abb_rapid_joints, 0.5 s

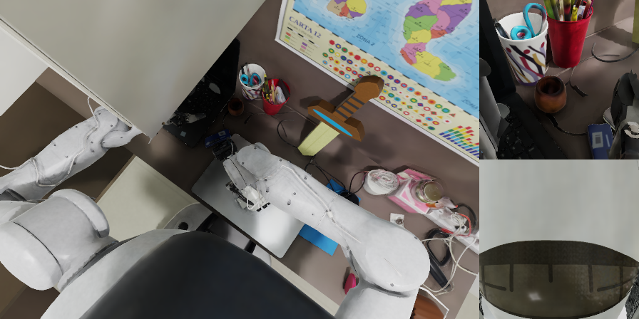R joints 4 -91 -22 -88 4 21 69, 296 72 42, -1 1 -100, 93 -36 -1, 103. L joints 123 -43 -106 -112 50 -28 15, 383 307 185, 82 -57 -5, -57 -82 0, 81. Camera 202 30 856, 16 12 -98, 59 -81 0
T_ROB_R: MoveAbsJ [4.5,-90.6,-21.6,-88.5,4.2,21.3,69.2], vmax, fine, tool0;
T_ROB_R: g_MoveTo 102.9;
T_ROB_L: MoveAbsJ [123.1,-42.7,-105.7,-112.3,49.7,-27.6,14.7], vmax, fine, tool0;
T_ROB_L: g_MoveTo 81.2;

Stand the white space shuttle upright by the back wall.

T_ROB_R: MoveAbsJ [5.1,-90.8,-22.1,-88.5,4.8,21.2,68.8], vmax, fine, tool0;
T_ROB_R: g_MoveTo 62.3;
T_ROB_L: g_MoveTo 81.3;
